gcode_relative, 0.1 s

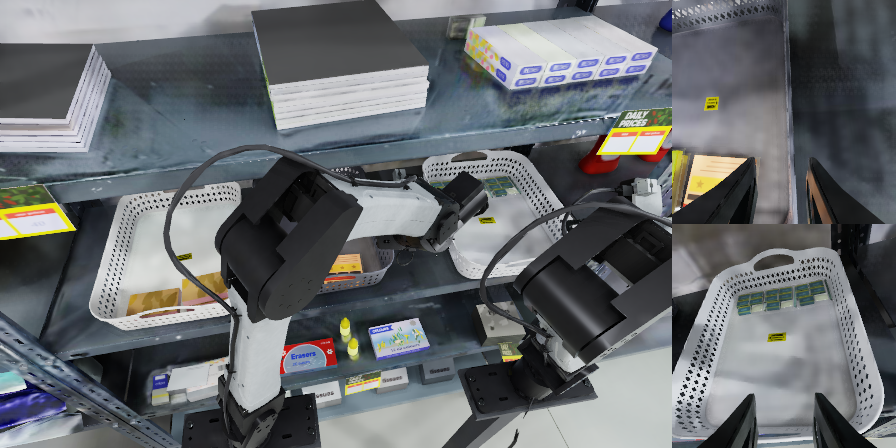R 193 -368 164, 87 10 -48, -1 -97 -22, 35. L 292 -55 104, 70 12 -71, 0 -99 -16, 33. Camera -176 124 662, 66 -10 -74, -16 -99 0

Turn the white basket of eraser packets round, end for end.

T1 G91 G1 X9.9 Y7.0 Z-10.0 A0.8 B0.7 C2.2 S34.2
T2 G91 G1 X-4.5 Y3.4 Z4.8 A-0.5 B0.1 C0.0 S34.7
